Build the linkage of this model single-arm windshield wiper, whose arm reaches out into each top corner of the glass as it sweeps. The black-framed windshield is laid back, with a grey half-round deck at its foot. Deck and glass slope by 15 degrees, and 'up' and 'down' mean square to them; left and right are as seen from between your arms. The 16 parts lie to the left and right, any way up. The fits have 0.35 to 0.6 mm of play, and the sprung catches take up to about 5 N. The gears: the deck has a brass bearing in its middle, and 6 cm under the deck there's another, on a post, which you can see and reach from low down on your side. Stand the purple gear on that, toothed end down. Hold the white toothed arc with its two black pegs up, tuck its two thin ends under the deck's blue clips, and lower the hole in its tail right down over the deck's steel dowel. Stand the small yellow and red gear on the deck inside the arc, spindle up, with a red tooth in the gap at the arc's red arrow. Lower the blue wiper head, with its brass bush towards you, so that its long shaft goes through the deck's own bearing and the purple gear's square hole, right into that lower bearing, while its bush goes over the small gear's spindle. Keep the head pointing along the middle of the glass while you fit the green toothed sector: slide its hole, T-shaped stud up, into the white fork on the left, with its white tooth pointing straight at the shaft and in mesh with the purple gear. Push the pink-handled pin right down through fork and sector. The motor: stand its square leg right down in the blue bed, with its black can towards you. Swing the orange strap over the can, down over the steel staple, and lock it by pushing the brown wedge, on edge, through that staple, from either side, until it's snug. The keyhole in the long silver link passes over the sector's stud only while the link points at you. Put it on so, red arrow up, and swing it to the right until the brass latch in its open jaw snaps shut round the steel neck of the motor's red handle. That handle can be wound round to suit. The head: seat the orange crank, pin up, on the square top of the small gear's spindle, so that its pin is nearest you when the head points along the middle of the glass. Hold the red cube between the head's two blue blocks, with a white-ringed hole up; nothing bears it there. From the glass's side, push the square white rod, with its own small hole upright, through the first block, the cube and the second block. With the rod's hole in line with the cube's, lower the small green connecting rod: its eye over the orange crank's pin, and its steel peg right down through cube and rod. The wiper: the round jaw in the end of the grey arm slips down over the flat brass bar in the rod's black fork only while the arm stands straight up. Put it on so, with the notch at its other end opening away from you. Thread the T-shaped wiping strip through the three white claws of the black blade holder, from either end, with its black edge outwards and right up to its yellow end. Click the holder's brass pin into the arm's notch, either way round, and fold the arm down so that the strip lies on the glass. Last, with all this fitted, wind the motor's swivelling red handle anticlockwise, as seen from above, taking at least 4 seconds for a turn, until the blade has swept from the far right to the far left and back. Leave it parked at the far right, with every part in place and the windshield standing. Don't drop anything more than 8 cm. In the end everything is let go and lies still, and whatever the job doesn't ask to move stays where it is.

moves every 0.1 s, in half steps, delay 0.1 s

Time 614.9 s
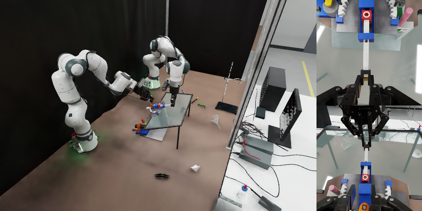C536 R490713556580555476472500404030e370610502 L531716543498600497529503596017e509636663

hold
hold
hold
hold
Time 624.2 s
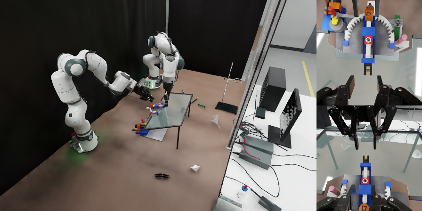C536 R490713556580555476472500404030e370610502 L519710546498600496528504596043e504629668

hold
hold
hold
hold
hold
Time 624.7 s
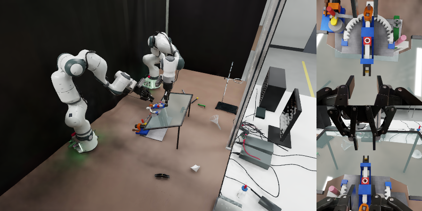C536 R490713556580555476472500404030e370610502 L518710547498600497528504596043e504629668

hold
R496472504500500502500 L519496508500490500519
R493442507 L538492520502480498519
R489414511502502504500 L553486531502470498519
R488420505 L542488528502474498507
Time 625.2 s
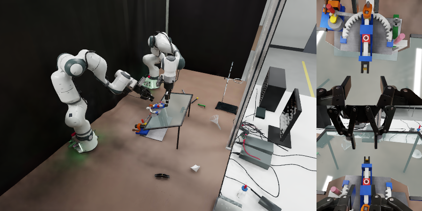C536 R490710557579556476471500404030e369610502 L521709548498600497525504597059e505628669

R484410503502500502500 L541486532504470498500
R480410500 L541488534504466498500
R478402500502500504500 L545486536506462499500
R482422498 L533490529504470500500
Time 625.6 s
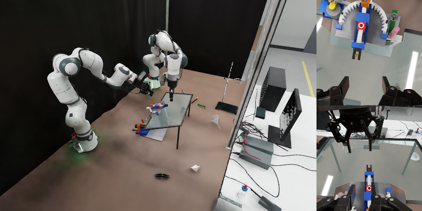C536 R489698559578558476471500404030e362610500 L529707552500600498512502599062e506626672

R482418498502500502500 L535490529504470500500
R482416496502500504500 L539490532504466500500
R482406496501502506500 L545488534504462500500
R486422495 L532490527504470502500
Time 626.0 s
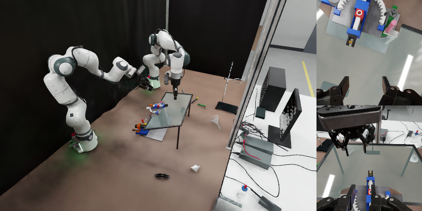C536 R488687561577560477471500404030e356610499 L536706557501600500498501600062e506625674

R487420491503502506500 L532490527504468502500
R487418487505502512500 L533490529504466502500
R488406483507502515500 L539490532504462502500
R489422485505500511500 L528492523502470502500
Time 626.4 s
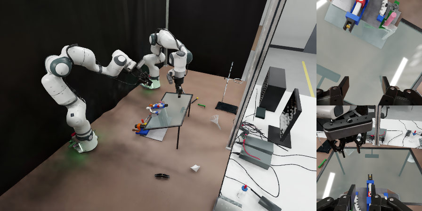C536 R487676561574563477470501405030e352610497 L543704561502600502485499599062e507624676

R490422479507500513500 L528492525502468502500
R490424473508502517500 L530494527504466502500
R493414467508502521500 L535492529504460502500
R494428475507502515500 L526494522502470502500
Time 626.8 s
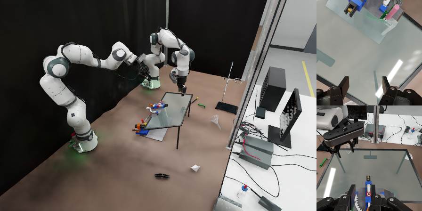C536 R487664558569569478469502405030e350610495 L549703566503600503471498596062e508623677

R497432468508502517500 L528494521502468502500
R498436460510502521500 L530496525502466502500
R501428448512502525500 L534496527504462502500
R502440460510500519500 L524496520502470504500
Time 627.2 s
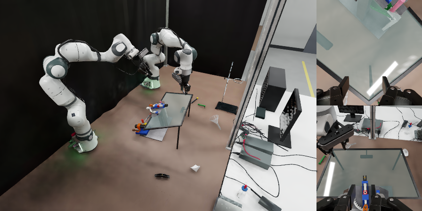C536 R487654553561576480466502406030e351610493 L556703570503600505458497591062e509623678

R504448452512500521500 L526498520502468504500
R505460444512502523500 L528498521502466502500
R510460433514502527500 L534500525504462502500
R511468451512502521500 L522498518502470502500
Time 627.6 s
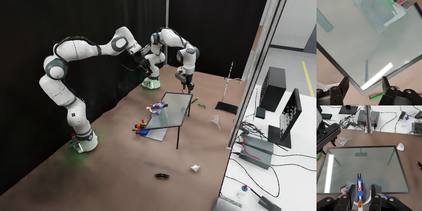C536 R488646544552583483464503407030e352610491 L562703574503600507446495584062e510623679

R517476447512500521500 L525500516502468502500
R519488442512500523500 L528502519502466502500
R523492428514502525500 L534504523502462502500
R521492444512502519500 L525502514502470502500
